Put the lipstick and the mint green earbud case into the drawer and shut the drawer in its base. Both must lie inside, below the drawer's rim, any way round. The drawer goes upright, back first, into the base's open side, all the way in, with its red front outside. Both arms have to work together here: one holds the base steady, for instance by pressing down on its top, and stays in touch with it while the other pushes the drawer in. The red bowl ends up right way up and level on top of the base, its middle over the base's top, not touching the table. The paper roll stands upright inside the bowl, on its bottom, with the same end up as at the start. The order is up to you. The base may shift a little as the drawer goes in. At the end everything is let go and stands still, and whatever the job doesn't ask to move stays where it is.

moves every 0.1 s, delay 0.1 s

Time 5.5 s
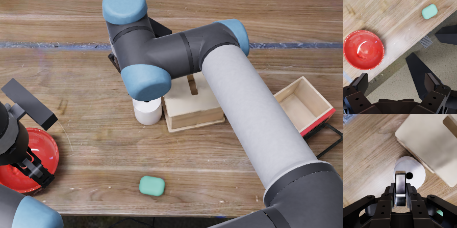C567 R483724368500600499582500442016 L439686308502600502576500435085

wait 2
R510497499500503500490 L506506507500502500500
R520495499500507500490 L512511514500504500500
R542492497500514500490 L525524529500509501500
R556490496500519500490 L534531538500512501500
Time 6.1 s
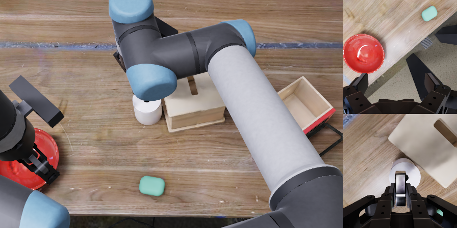C567 R489723368500600500577500437016 L443689312502600502573500431085

R572490495500523500490 L542540548499515501500
R576491495500524500490 L543541550499515501500
R580496494500526500490 L544542552499515501500
R580498494500526500490 L545540551500515500500
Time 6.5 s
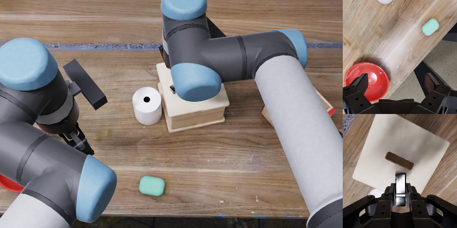C567 R516719367500600500556500417016 L458704330501600501559500419085

R580501494500526500490 L545540552500515500500
R580501494500526500490 L545540552500516500500
R580504493500526500490 L545540552500516501500
R579507493500526500490 L545539551500515501500
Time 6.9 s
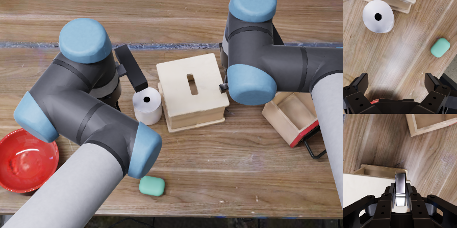C567 R544719365500600500526500403016 L473719349501600500542500409085

R577514494499525500490 L540535545500513500500
R574519494499524500490 L535530540500512500500
R563522495499521500490 L524521528500509500500
R553522495500518500490 L519515521500506500500
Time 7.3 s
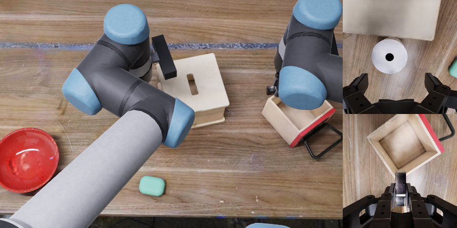C567 R571724364500600500497500400016 L486731364500600500528500404085

R537518496500512500490 L509506510
R528515496499509500490 L505502505
R513510498499504501490 L502499501
R506507498 L502499501
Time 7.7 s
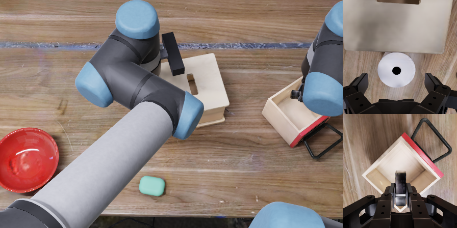C567 R581728363500600500484500401016 L488732366500600499526499404085

R501504499 L502499501
R501504499 L501499502
R501504499
R501504499
R501503499
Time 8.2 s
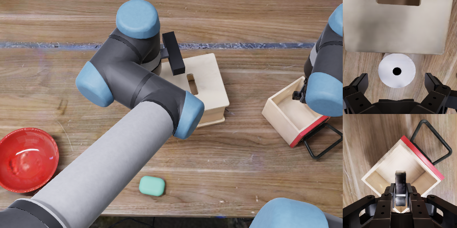C567 R582728363500600500485500401016 L488732366500600500526500403085

R500502499
R500502499
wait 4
R500510500
R500519500
R501533500
R501540500
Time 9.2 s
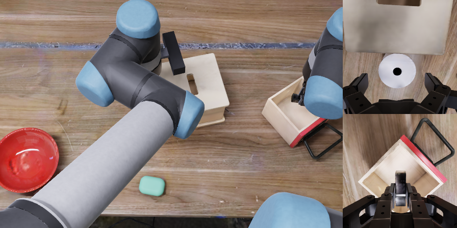C567 R582734363500600500484500401016 L488732366500600500526500403085

R501542500
R500538500
R500529500
R500522500
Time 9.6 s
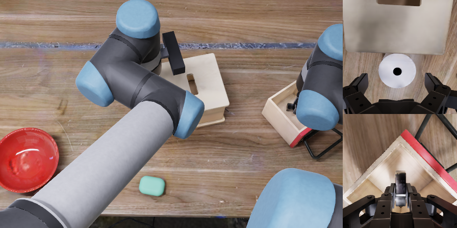C567 R582748363500600500484500401016 L488732366500600500526500403085

R500512500
R500508500
R500504500500500500514
R500503500500500500511
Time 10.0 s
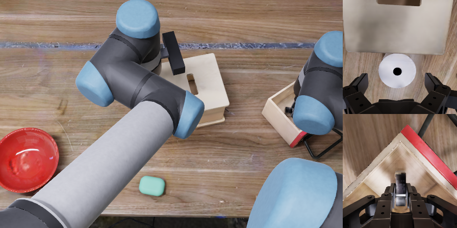C567 R582751363500600500484500401016 L488732366500600500526500403085

R500501500500500500511
hold
hold
hold
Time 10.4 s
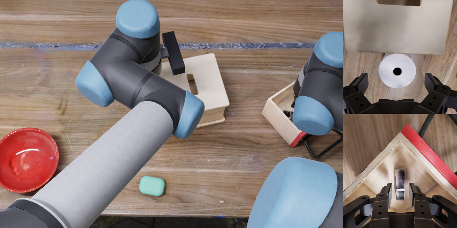C567 R582752363500600500484500401027 L488732366500600500526500403085

hold
R500489500 L499511499
R500477500 L498523498
R500457500 L498532498
R500446501 L498534498
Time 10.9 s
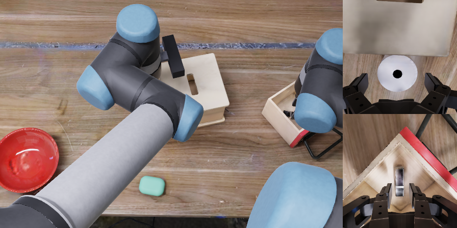C567 R582746363499600499484499401027 L488738366501600500526500403085

R495446498501500499506 L499528498
R489454494501500499506 L498522498
R475458485501501499521 L499513498
R466457480501501500516 L499509498
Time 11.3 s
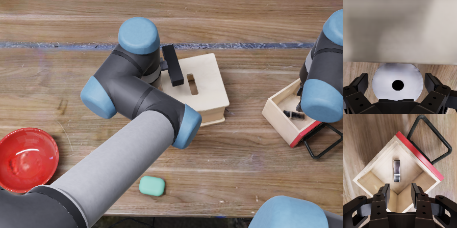C567 R578729360500600499484499401035 L488746366501600500526500403085

R461458477501501500528 L499505497
R463462477500501500515 L499504497
R472470482500501500518 L499503497500500501460
R479478487500500500506 L499501498500500501460
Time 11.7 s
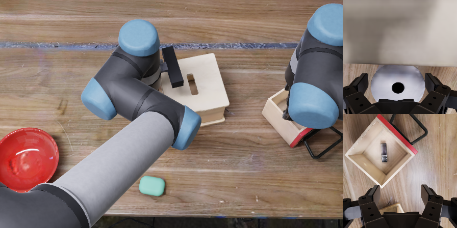C567 R565716352499600499482499402063 L488747366501600500526500403084

R490488494501500499505 L499500497500500501460
R494493498 L499499497499500500460
R499496500 L500487498499500500460
R499497500 L500475498500500500460
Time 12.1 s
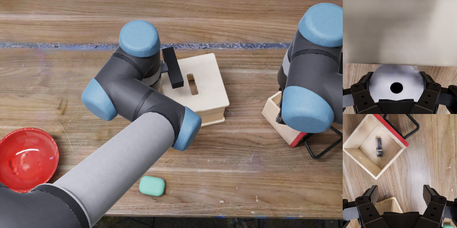C567 R563714350500600500482500402068 L487746366500600500526500403067

R499497500 L500464499500500500460
R499497500 L500463499
R499497500 L501475500
R499497500 L501488499
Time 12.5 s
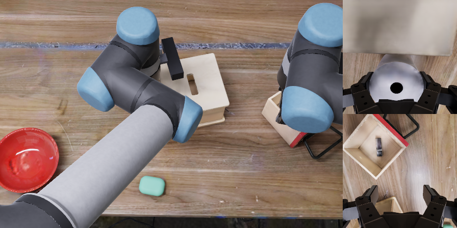C567 R563714350500600500482500402068 L487735366500600499526499403067

R499498500 L501498499
R500498500 L501498499
L501498499
L501498499
hold
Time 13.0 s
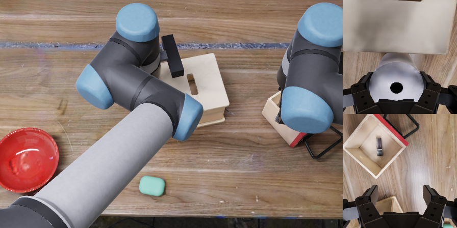C567 R563713350500600500482500402068 L487734366500600500526500403067

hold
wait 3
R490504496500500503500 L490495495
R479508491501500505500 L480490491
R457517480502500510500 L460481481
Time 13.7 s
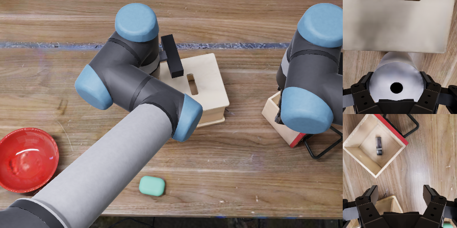C567 R560714349497600500482500402068 L485733364500600500526500403067

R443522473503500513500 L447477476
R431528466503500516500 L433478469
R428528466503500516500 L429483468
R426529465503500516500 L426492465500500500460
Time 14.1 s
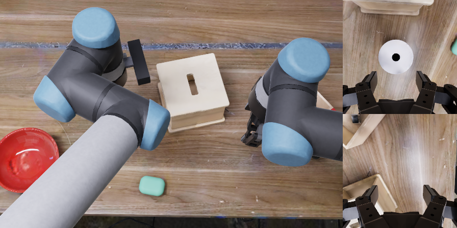C567 R538723338480598504482500402068 L464725354500600500526500403049

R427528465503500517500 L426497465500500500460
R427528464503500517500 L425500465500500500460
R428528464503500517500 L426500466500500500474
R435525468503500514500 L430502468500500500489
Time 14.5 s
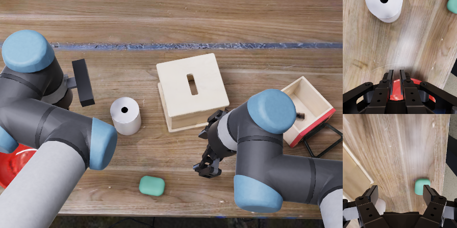C567 R512732326460591508482500402068 L438724341500600500526500403002

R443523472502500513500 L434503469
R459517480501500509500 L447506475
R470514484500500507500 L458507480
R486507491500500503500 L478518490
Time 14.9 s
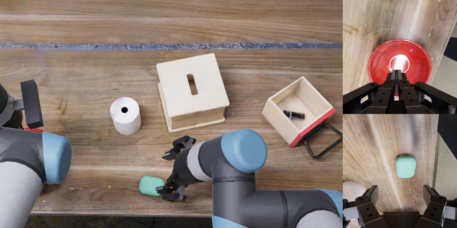C567 R496738318449585510482501402068 L418725332500600500526500403001

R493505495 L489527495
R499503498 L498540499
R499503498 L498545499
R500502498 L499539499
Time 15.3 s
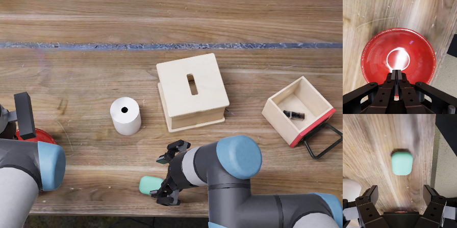C567 R494739317448585510482501402068 L415736331500600500526500403001

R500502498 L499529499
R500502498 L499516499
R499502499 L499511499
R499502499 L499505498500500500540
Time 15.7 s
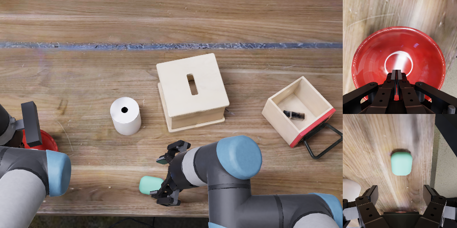C567 R494739317448585510482501402068 L415743331500600500526500403001

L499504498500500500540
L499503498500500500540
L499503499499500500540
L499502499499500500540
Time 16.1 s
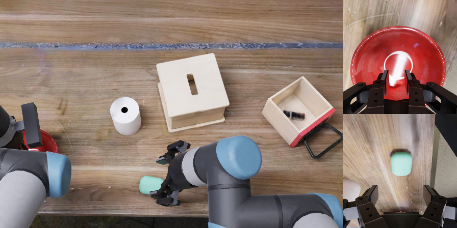C567 R494739317448585510482500402068 L415744330500600501526501403037

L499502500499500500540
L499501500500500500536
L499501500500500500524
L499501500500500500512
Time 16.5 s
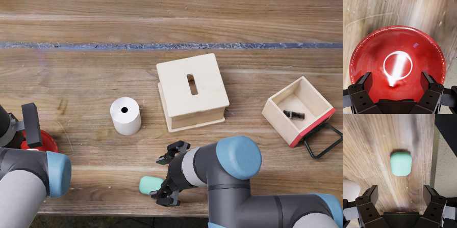C567 R494739317448585510482500402068 L415744330500600500526500403084

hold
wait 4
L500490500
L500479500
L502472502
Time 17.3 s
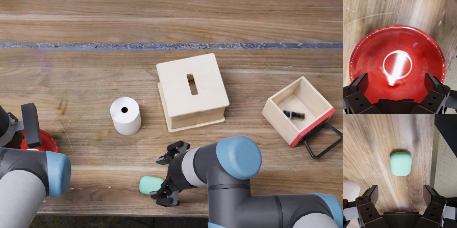C567 R494739316448585510482500402068 L415742330500600500526500403084

L505472503
L522479510
L538485517
L557493526
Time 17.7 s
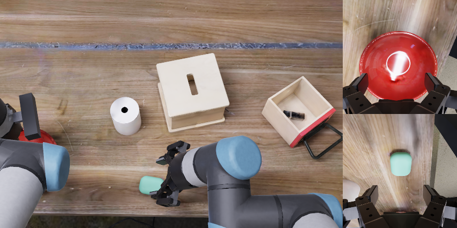C567 R494739316448585510482500402068 L421734333500600500526500403084

L565496530
L570498532
L570498532
L569499531
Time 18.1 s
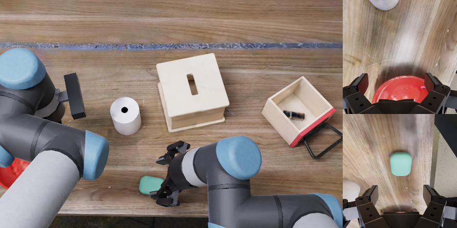C567 R494739316448585510482500402068 L445733345500600500526500403084

L570499531
L562499527
L554499524
L538499517
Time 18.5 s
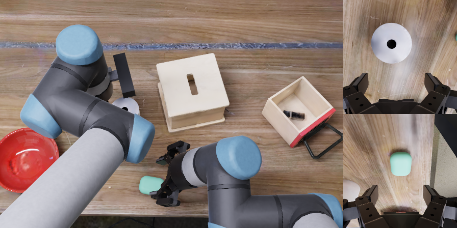C567 R494739316448585510482500402068 L467732355500600500526500403084

L528500513
L514500505
L507500502
hold
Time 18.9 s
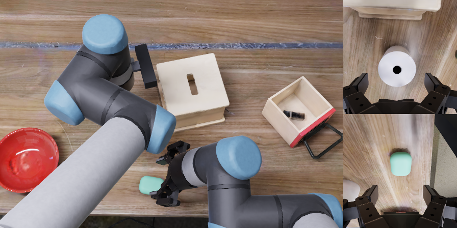C567 R494739316448585510482500402068 L474732359500600500526500403084

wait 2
L500511500
L500522500
L500532500
L500533499
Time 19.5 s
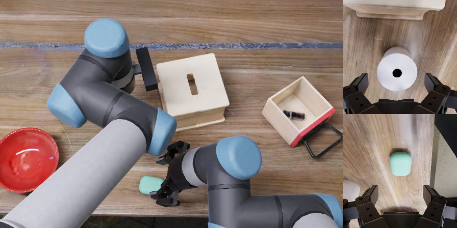C567 R494739316448585510482500402068 L474738359500600500526500403084

L500528499
L499521498
L499512499
L499509498
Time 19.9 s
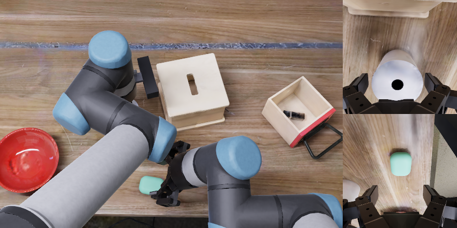C567 R494739316448585510482500402068 L474746359500600500526500403084

L500505499
L499504499
L499502499499500501460
L500501499500500500460
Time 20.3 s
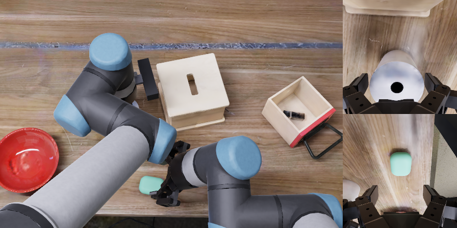C567 R494739316448585510482500402068 L474747359500600500526500403084

L500499499500500500460
L500498499500500500460
L500487499499500500460
L500475500500500500460
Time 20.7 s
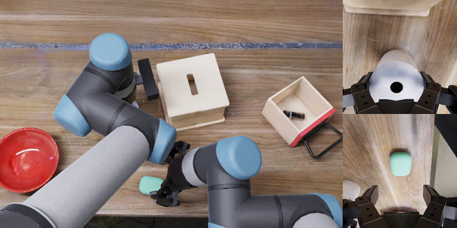C567 R494739316448585510482500402068 L474746358500600499526499403067

L501464501501500500460
L500463501
L501475501
L501488500
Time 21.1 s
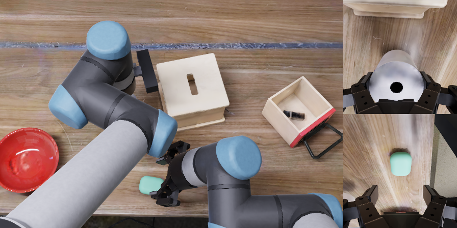C567 R494739316448585510482500402068 L474735358499600500526500403067

L500498500
hold
hold
hold
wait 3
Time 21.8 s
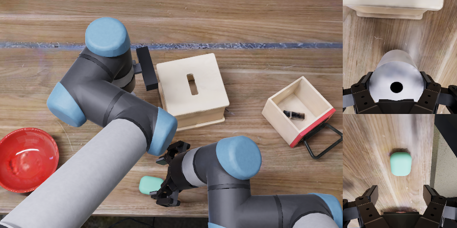C567 R494739316448585510482500402068 L474734359500600500526500403067

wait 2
R500500499 L491494496
L483488492
L462480482
L449476476
L434478469
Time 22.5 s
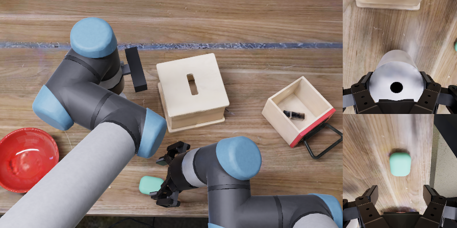C567 R494740316448585510482500402068 L463728353500600500526501403067

L430484467
L426493465
L427497465
L431501466
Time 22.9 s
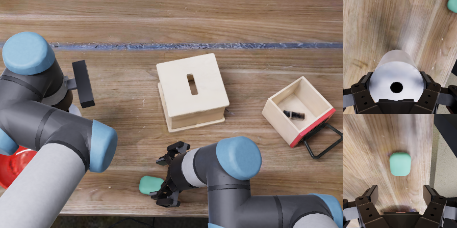C567 R494739316448585510482500402068 L437724341500600501526501403067

L435502468
L448505475
L459506481
L478517489
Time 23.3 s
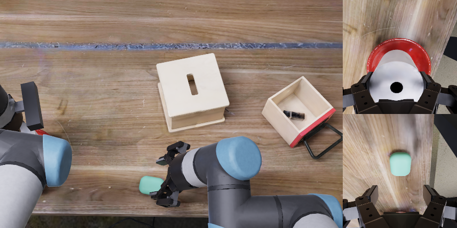C567 R494739316448585510482500402068 L418725331500600500526501403067

L489526494
L498539499
L499544500
L500539499
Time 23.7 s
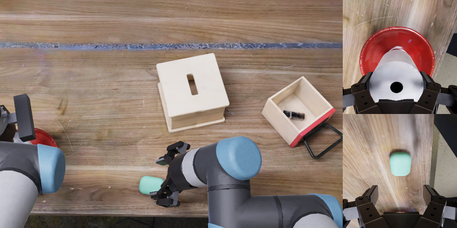C567 R494739316448585510482500402068 L415736330500600501526501403067

L500529499
L500516499
L500510499
L500504499499500499518
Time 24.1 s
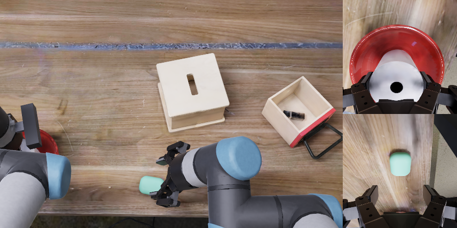C567 R494739316448585510482500402068 L415744330500600501526501403067

L500503499499500499518
L500502500499500500518
L500502500500500500515
hold
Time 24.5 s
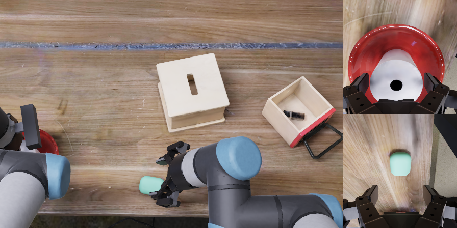C567 R494739316448585510482500402068 L415744330500600500526500403085

hold
hold
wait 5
R500510500 L501488500
R500521500 L501477500
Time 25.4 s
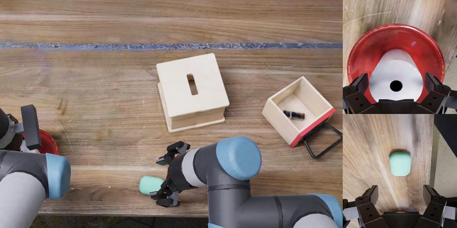C567 R494740316448585510482500402068 L415744329500600500526500403085

R500535500 L500464501
R500541500 L500461501
R500536500 L504465504500504500500
R500527499 L509473505500507500500
